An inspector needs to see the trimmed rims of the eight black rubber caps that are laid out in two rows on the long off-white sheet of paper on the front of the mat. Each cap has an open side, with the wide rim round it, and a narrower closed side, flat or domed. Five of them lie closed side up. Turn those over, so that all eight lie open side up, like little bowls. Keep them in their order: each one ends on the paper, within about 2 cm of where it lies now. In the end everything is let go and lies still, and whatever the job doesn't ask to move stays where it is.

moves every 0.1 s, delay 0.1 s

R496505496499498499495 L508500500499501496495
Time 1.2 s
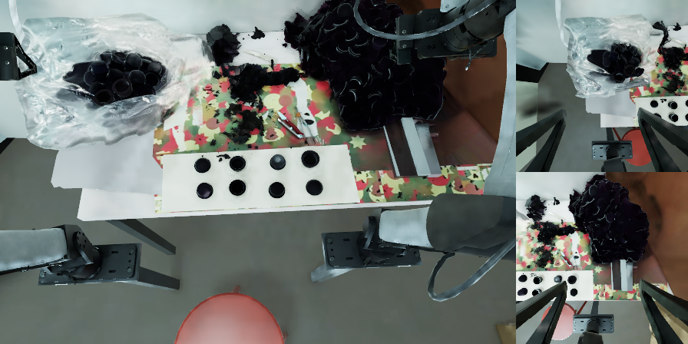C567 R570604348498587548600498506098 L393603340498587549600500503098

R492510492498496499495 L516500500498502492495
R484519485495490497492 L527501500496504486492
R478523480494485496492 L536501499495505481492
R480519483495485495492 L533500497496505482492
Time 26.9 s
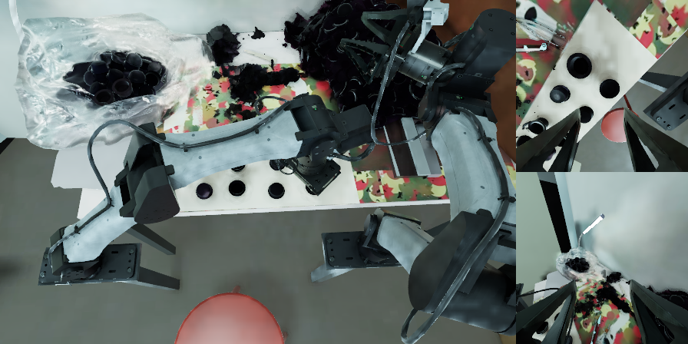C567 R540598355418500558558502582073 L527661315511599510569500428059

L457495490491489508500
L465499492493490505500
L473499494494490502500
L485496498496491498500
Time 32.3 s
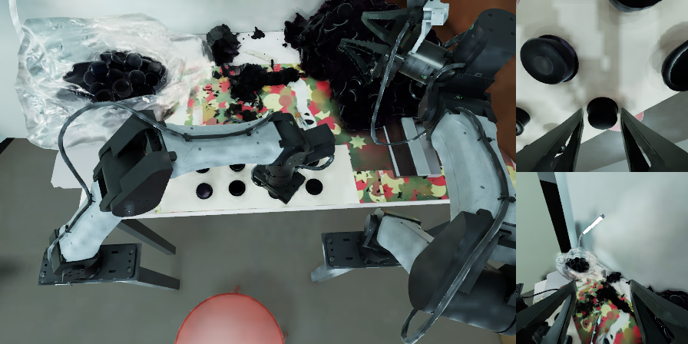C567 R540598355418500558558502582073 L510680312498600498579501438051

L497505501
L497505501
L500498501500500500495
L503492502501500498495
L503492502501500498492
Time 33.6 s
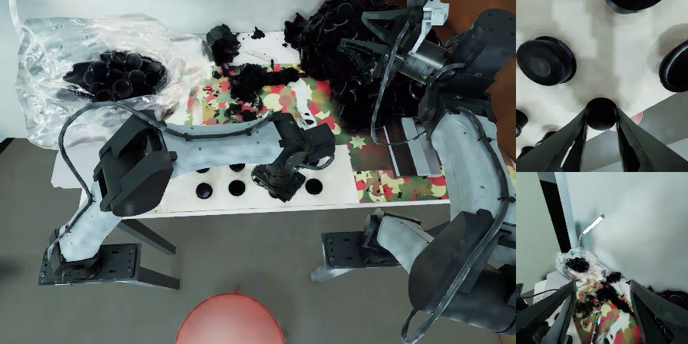C567 R540598355418500558558502582073 L510680313499600497579499438040

L499451508494493477500
R491510496500498500500 L501448510494493473500
R483520493500496500500 L502452511494493472500
R475531489500495500500 L501460509493494473500
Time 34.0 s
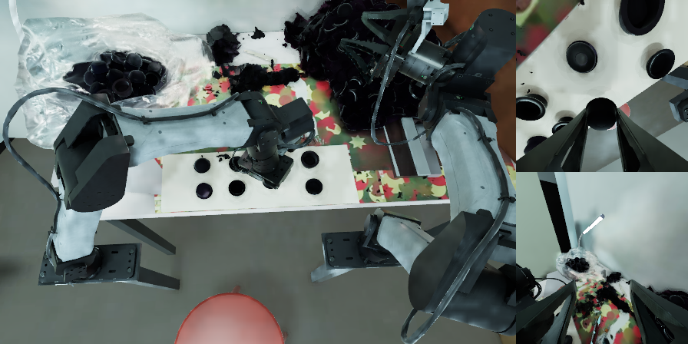C567 R540598354418500557557501582073 L506670316516598492582482446040

R470538487499494500500 L501465509493495475500
R475533490501495500500 L504469508495497477500
R476530491502495499500 L502469509495497477500
R475530491503495499500 L501468510496497477500
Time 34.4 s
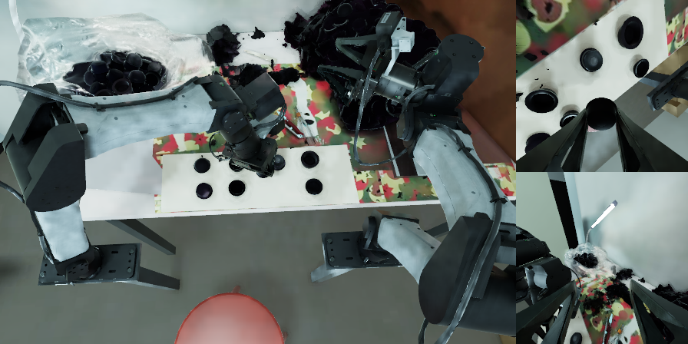C567 R531609350413502550550504586073 L503663319535593487581463455040

R476530492502495500500 L500469510497498478500
R475533491502495500500 L499468512497498477500
R475533491502495500500 L499468511497498476500
R476529491503494500500 L498470510497498478500
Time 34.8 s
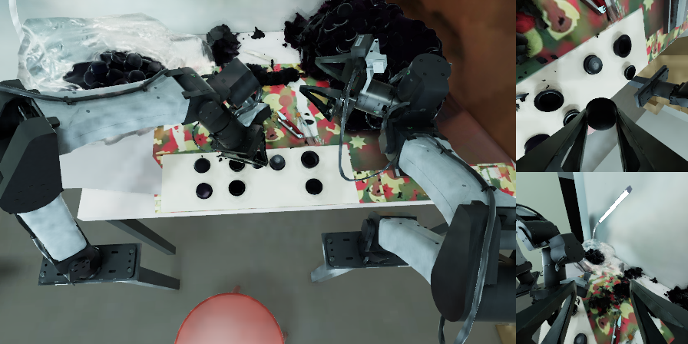C567 R521619346409502542543504590073 L499659324552584484576446465040

R475529490503493500500 L498470512498498477500
R474529490504493500500 L498468513498498476500
R475527489504493501500 L497470511498498477500
R474527488504491501500 L496469513498498477500
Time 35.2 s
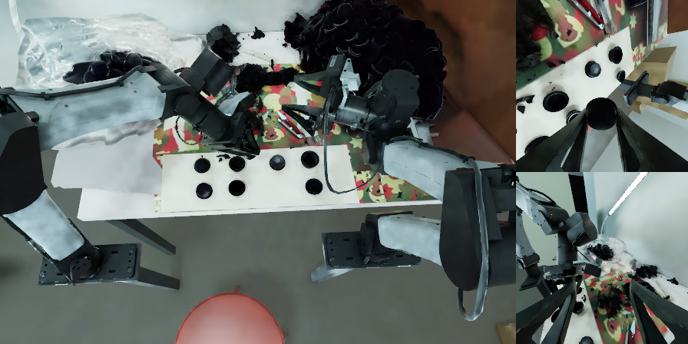C567 R513630343406503533534505594073 L495656328566574483568433472040

R474526487505490501500 L496468513498498476500
R475522487505490501500 L497469512498498477500
R476521486504486501500 L496470511497497475500
R476518486505484502500 L497470510497497473500
